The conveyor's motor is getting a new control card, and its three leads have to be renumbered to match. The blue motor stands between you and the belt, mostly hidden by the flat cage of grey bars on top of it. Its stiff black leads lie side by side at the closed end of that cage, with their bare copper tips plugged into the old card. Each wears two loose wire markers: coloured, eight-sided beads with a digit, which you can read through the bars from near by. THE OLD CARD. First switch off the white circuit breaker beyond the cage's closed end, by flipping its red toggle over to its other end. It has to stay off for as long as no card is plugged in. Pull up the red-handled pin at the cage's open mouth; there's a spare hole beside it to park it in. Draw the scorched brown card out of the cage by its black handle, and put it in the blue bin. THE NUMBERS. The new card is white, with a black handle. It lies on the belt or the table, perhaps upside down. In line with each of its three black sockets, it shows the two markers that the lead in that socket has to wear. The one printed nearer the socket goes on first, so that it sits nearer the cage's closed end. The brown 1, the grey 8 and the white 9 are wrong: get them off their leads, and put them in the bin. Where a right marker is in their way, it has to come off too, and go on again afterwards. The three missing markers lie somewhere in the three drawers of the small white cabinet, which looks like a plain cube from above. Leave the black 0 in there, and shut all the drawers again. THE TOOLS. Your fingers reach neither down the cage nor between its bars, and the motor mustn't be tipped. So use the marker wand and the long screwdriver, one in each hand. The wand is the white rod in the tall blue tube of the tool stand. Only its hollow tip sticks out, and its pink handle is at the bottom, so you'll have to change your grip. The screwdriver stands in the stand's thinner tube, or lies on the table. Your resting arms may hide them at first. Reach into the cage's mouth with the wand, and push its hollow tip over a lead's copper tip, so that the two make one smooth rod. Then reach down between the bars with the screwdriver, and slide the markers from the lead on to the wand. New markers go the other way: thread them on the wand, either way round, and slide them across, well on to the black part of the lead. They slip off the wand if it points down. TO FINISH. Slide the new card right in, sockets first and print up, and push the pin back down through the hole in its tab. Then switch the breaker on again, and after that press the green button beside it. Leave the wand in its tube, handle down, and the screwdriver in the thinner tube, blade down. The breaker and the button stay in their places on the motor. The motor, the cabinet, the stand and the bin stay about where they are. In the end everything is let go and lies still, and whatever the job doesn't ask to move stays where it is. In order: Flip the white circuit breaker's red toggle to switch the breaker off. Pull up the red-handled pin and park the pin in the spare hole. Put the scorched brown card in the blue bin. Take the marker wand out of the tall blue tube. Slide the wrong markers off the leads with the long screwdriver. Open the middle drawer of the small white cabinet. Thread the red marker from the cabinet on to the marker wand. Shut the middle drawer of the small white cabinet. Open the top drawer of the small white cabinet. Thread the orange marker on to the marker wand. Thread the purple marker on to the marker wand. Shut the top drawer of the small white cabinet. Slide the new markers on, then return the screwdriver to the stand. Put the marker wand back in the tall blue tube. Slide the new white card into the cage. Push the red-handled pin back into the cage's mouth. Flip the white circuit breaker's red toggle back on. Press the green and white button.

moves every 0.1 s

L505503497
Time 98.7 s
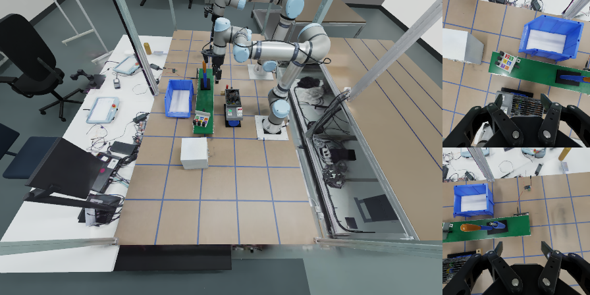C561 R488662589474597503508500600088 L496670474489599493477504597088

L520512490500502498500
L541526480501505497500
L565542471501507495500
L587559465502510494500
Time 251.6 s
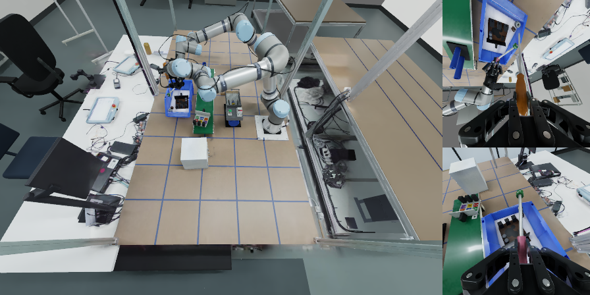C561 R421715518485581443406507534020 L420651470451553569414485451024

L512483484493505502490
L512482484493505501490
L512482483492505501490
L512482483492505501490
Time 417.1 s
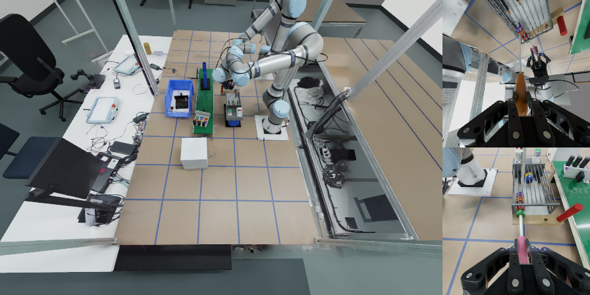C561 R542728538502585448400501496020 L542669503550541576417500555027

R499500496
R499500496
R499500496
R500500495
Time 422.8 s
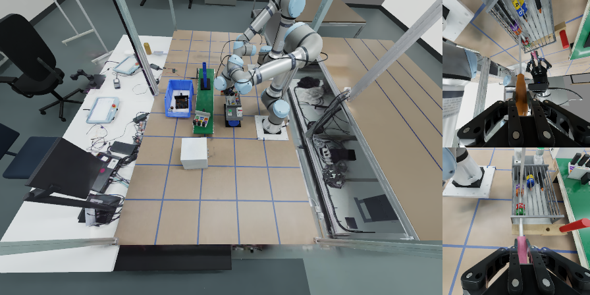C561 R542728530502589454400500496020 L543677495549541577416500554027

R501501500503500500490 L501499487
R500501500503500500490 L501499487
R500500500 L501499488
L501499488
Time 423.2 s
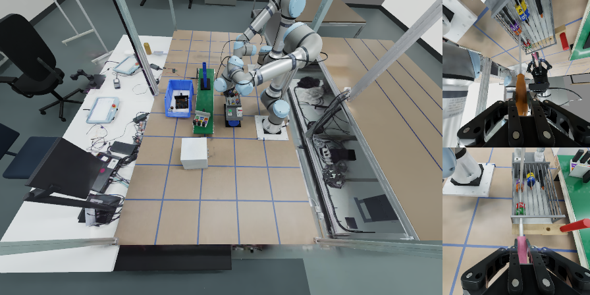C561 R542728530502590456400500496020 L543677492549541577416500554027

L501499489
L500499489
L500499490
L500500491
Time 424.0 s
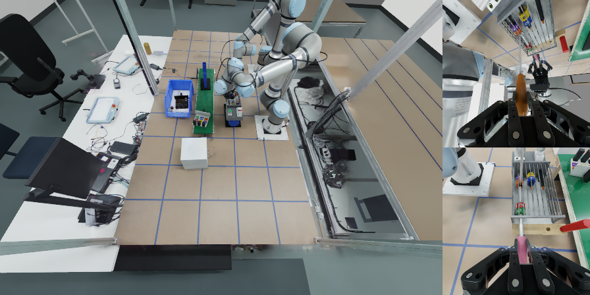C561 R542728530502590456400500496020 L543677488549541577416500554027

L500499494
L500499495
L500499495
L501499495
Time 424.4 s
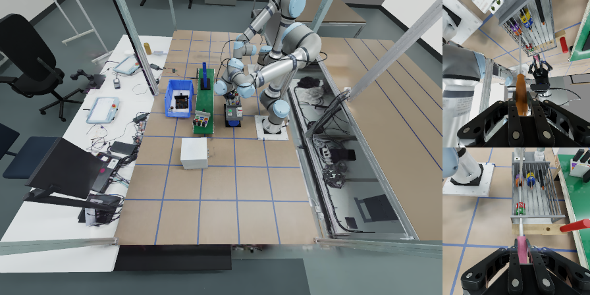C561 R542728530502590456400500496020 L543677487549541577416500554027

L501499495
L501499495
L500499496
L500499496
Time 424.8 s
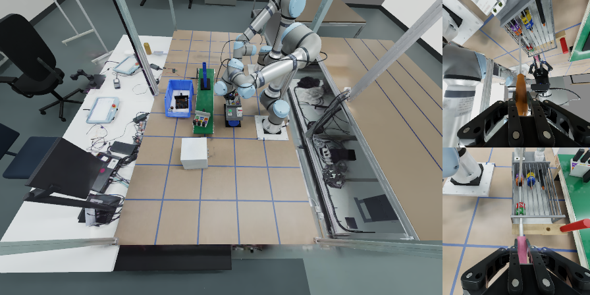C561 R542728530502590456400500496020 L543677486549541577416500554027

L500499496
L500499496
L500500495
L500500496
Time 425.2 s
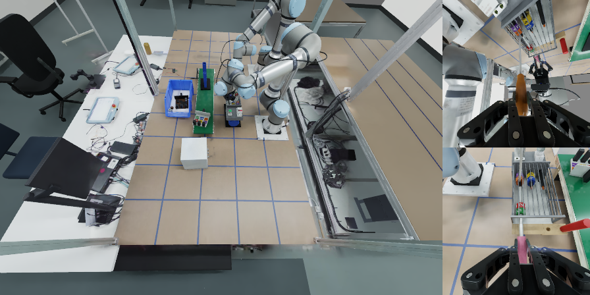C561 R542728530502590456400500496020 L543677485549541577416500554027

L500500497
hold
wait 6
L500497503
L500494506
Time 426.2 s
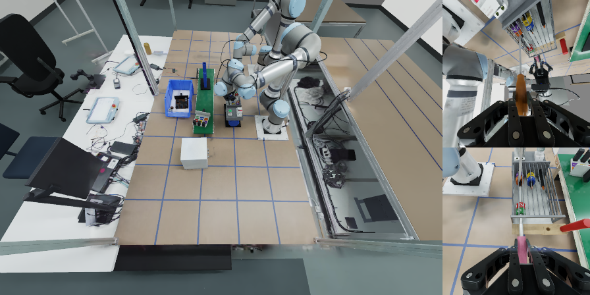C561 R542728530502590456400500496020 L543677484549541577416500554027

R500500504 L500489507
R500500508 L500484507
R500500508 L500485506
R500501511 L500483505
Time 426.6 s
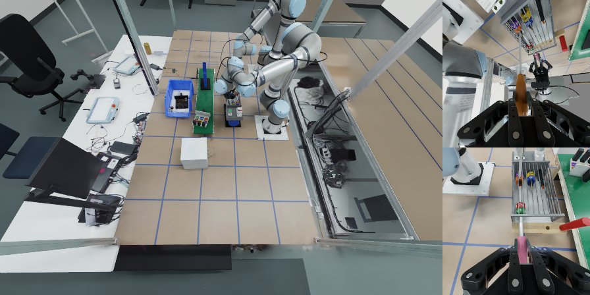C561 R542728531501590456400500496020 L543674486549541577416500554027

R500501512 L499483505
R500501513 L498486506
R499501514 L496489507
R498501512 L494493511
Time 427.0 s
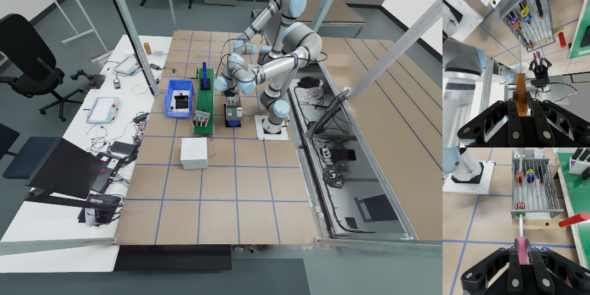C561 R542728534501590456400500496020 L543670487549541577416500554027

R496501510 L491495514
R493501507 L489498517
R490501504 L487499518
R488500502 L486500519
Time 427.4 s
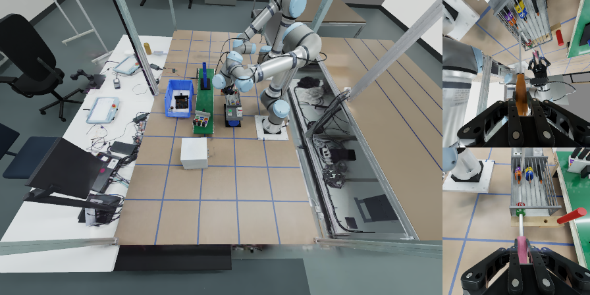C561 R540728536502590456400500496020 L540669490549541577416500554027

R485500500 L486500519
R484500500 L486500520
R484500499 L486500520
R484500499 L486500520
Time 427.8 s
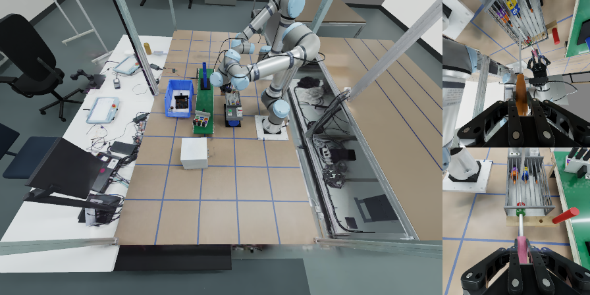C561 R537728536502590456400500496020 L537669495549541577416500554027

R484500499 L485500520
R483500499 L485500520
R483501499 L485500520
R483501499 L486501520
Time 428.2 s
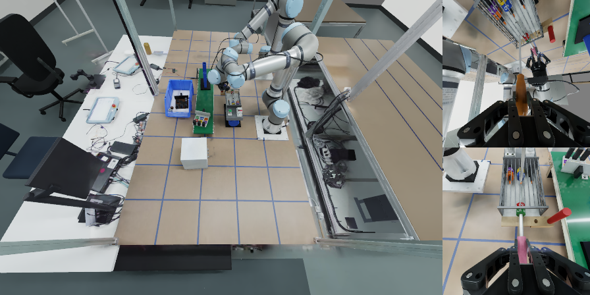C561 R533728536502590456400500496020 L534669500549541577416500554027

R484501500 L486501519
R487501500 L489501515
R488500500 L490500514
R489500500 L490500513
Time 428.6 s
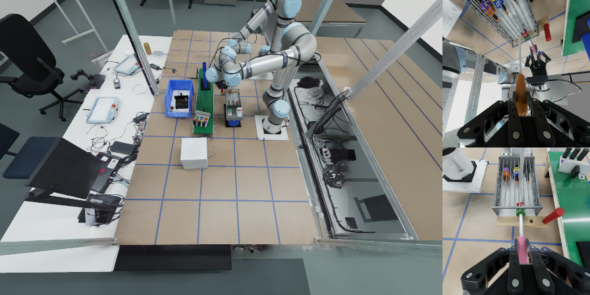C561 R530728536502590456400500496020 L531669503549541577416500554027

R490500500 L491500513
R490500500 L491500513
R490501499 L491500512
R491501499 L492500511
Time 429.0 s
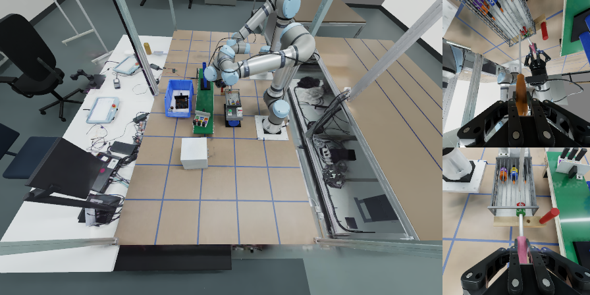C561 R528728536502590456400500496020 L529669506549541577416500554027

R491501499 L493500510
R492501500 L493501509
R493500500 L494501509
R493500500 L494501508
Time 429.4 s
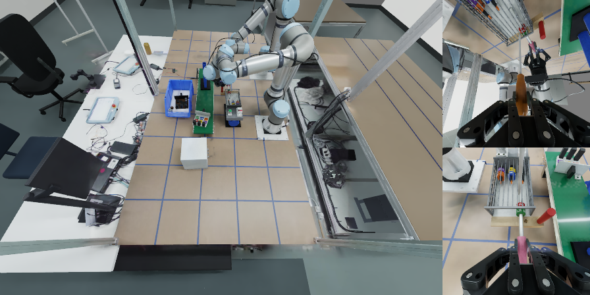C561 R526728535502590456400500496020 L527669508549541577416500554027

R494500500 L495500508
R494501500 L495500507
R495501500 L496500506
R495501500 L496500505
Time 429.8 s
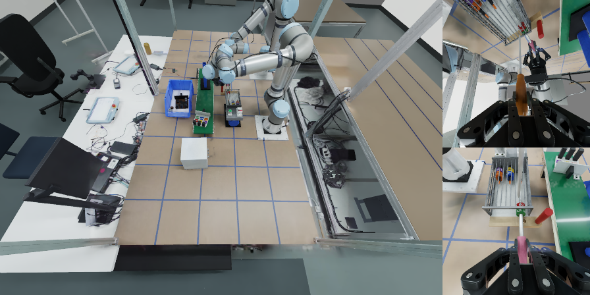C561 R524728535502590456400500496020 L526669510549541577416500554027

R497501500 L497500505
R498501500 L497500505
L497500504
L497501504
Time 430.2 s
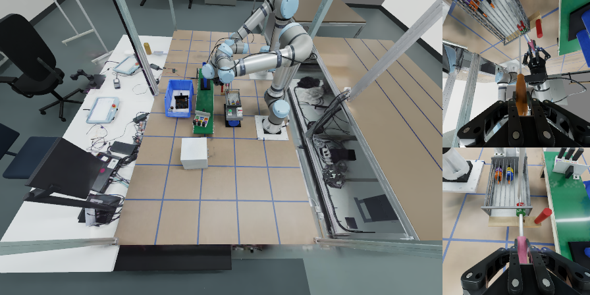C561 R524728535502590456400500496020 L525669511549541577416500554027

L497501504
L497501504
L497500504
L497500504
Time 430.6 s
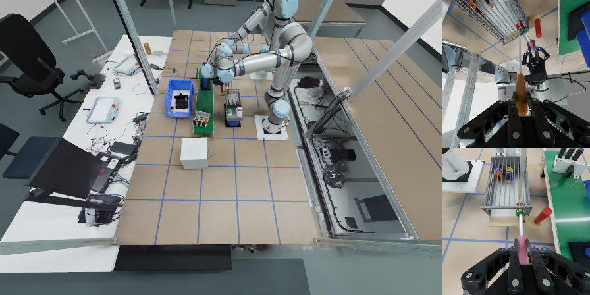C561 R524728535502590456400500496020 L525669512549541577416500554027

L497500504
L497500504
L497500504
L498500504
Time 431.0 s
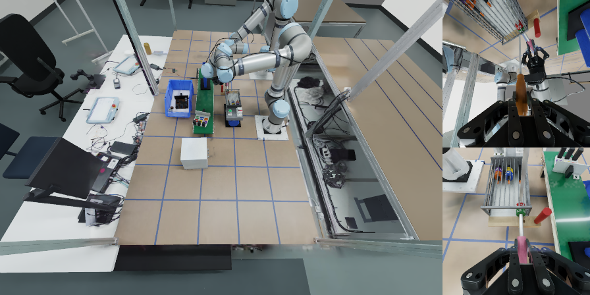C561 R524728535502590456400500496020 L524669513549541577416500554027

L498500503
L499501502
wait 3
R500500499 L500502500
R500500497 L499503499
R499500496499500500490 L499504498
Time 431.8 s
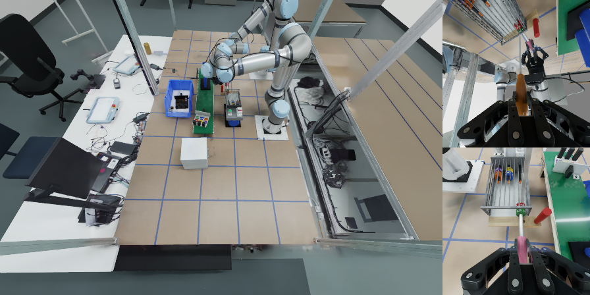C561 R524728535502590456400500496020 L524670513549542577416500554027

R499500495 L499505498
R499500494 L499506498
R500500493 L499506498
R500500492 L500506498
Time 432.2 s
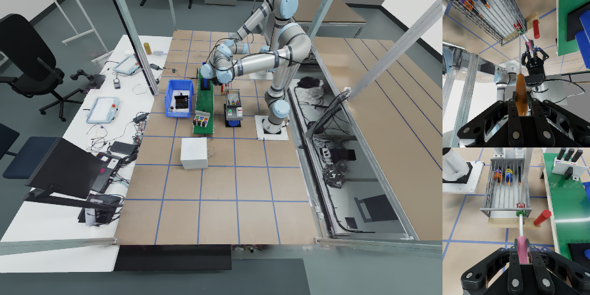C561 R524728534502590456400500496020 L523671513549541577416500554027

R500500492 L500506499
R500501492 L500506499
R501501492 L500506499
R501501494 L500504499
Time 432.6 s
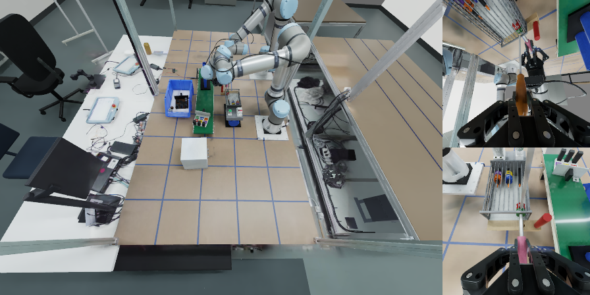C561 R524728532502589455400500496020 L523672513549541577416500554027

R500501494 L500504499
R500500495 L500504499
R500500495 L500503499
R500500496 L500504499
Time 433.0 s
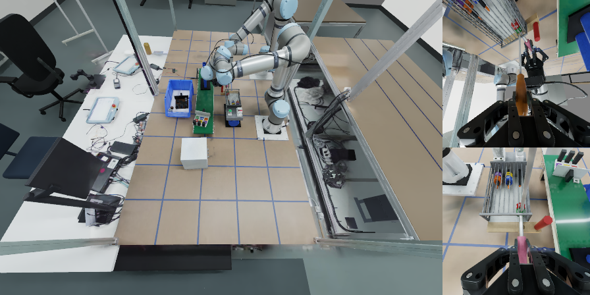C561 R524728531502589455400500496020 L523673513549541577416500554027

R500501496 L500504499
R500501496 L500504499
R500501497 L500504499
R500501497 L500504499
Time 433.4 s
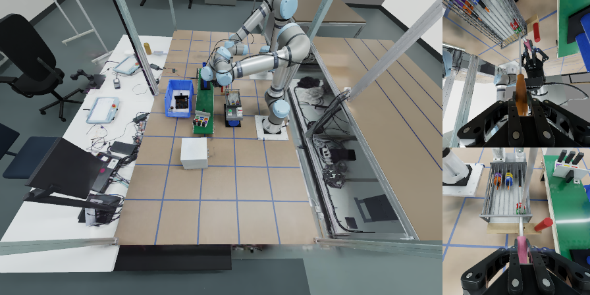C561 R524728530502589455400500496020 L523674513549541577416500554027

R500501498 L500503499
L500503499
L500504499
L500504499
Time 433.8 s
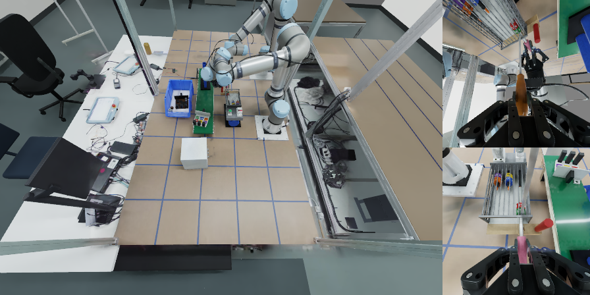C561 R524728529502589455400500496020 L523675513549541577416500554027

L500504499
L500504499
L500503499
L500503499
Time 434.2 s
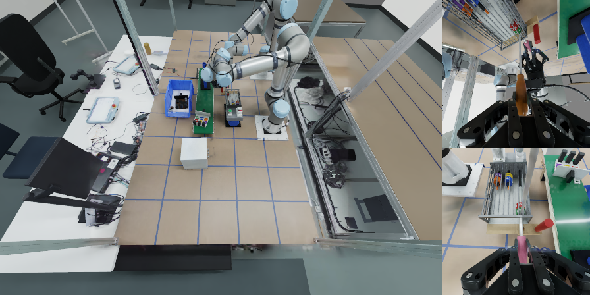C561 R524728529502589455400500496020 L523676513549541577416500554027

hold
hold
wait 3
L501500497
L501500494
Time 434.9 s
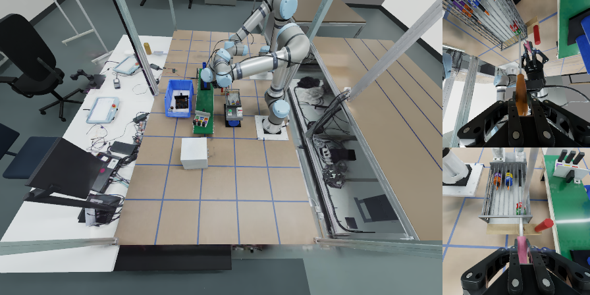C561 R524728529502590455400500496020 L523676512549541577416500554027

L501500490
L501499487
L501499485
L501499483
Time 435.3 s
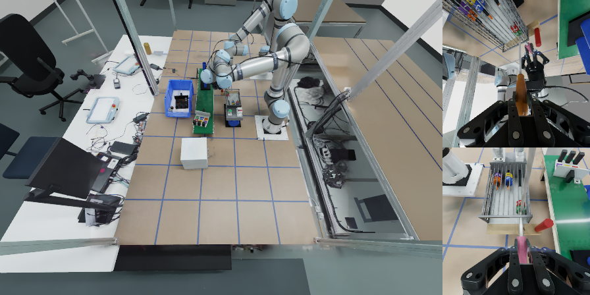C561 R524728529502590455400500496020 L523677509549541577416500554027

L502499483
L502498482
R500500500501500500490 L502498482
L502498482
